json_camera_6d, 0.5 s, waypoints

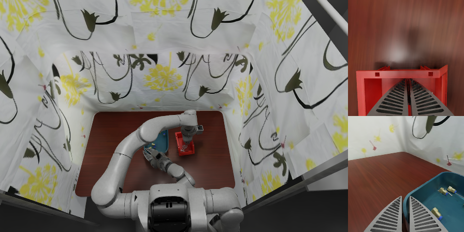R -187 233 1314, -66 -25 71, 64 -68 35, 12. L 90 190 1391, 1 53 85, 17 84 -52, 2. Camera 1289, 1 -55 -83
{"right": {"position": [-0.187, 0.233, 1.314], "rotation": [-0.393, -0.688, -0.610, 0.643, -0.680, 0.353], "gripper": 0.012}, "left": {"position": [0.090, 0.190, 1.391], "rotation": [0.985, -0.151, 0.078, 0.170, 0.835, -0.523], "gripper": 0.002}}

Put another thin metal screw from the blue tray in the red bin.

{"right": {"position": [-0.187, 0.233, 1.314], "rotation": [-0.393, -0.688, -0.610, 0.642, -0.680, 0.353], "gripper": 0.008}, "left": {"position": [0.090, 0.188, 1.393], "rotation": [0.986, -0.151, 0.077, 0.169, 0.838, -0.519], "gripper": 0.012}}
